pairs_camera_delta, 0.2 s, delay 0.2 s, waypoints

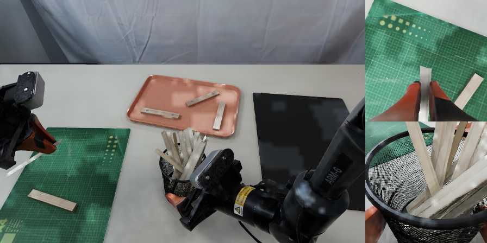R 10 121 506, -68 -9 73, 64 -55 54, 87. L -263 45 484, 43 52 74, 30 69 -66, 6. Camera 483, -1 -70 -72

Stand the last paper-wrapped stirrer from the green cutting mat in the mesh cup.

R: position x=+0 y=-1 z=+0 grip=-9 | L: position x=+5 y=+0 z=-8 rotation rx=+0.3 ry=+2.6 rz=-1.3 grip=-6
